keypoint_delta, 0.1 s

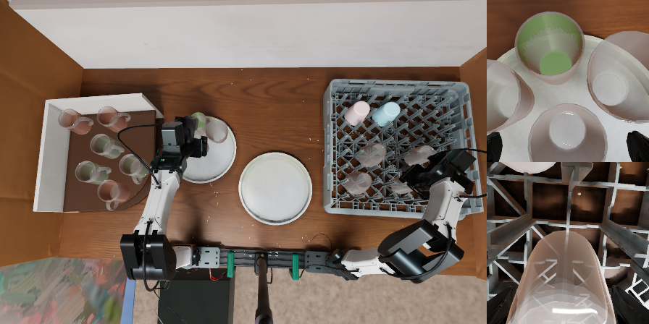R 515 949 118, 13 99 11, 70 -1 -72, 55. L -228 903 273, 11 82 57, 99 -2 -16, 75. Camera 1042, -6 98 20, 100 6 0

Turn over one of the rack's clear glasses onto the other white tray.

R500460501520497501501498520 L487435483565454495547515503
